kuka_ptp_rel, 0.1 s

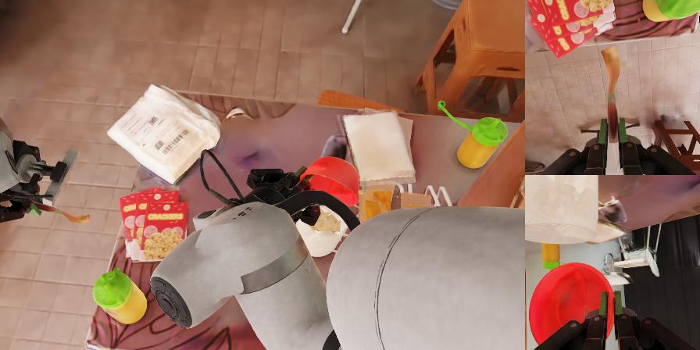R joints 11 11 35 -136 -90 117 -36, 505 -12 190, 79 -40 -47, 47 88 3, 5. L joints -4 -13 26 -148 8 136 110, 400 424 182, 0 1 -100, -100 5 0, 9. Camera 129 7 849, 49 7 -87, 13 -99 0

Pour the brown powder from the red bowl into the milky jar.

R: PTP_REL {A1 -0.08, A2 -0.05, A3 0.34, A4 0.91, A5 4.95, A6 1.54, A7 -4.33}
R: GRIP(0.0)
L: GRIP(0.0)
